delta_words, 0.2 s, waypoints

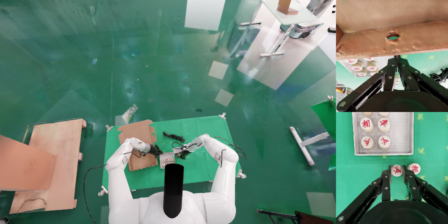R 69 1409 327, -37 93 -3, -9 0 100, 24. L -82 1417 350, 45 89 5, -9 0 100, 2. Camera 1442, -2 88 48, 100 2 0

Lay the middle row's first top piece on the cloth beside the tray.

R left 3 down 8 near 2 tipaway 0 close 4 L right 0 close 2
